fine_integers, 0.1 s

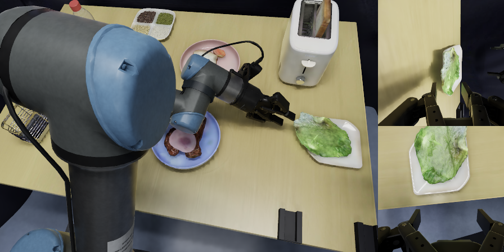R 441 -380 105, 2 20 -98, 99 -10 0, 87. L 461 -136 63, -9 -86 -50, -5 -50 87, 42. Camera 64 0 750, 43 17 -89, 19 -98 -9
44121,-38030,10510,-22244,-20064,-2302,8729,46132,-13622,6274,20903,-1002,-616,4211

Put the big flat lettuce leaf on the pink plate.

44110,-38017,10505,-22239,-20063,-2292,8741,46020,-14073,5158,20506,-983,-681,4169
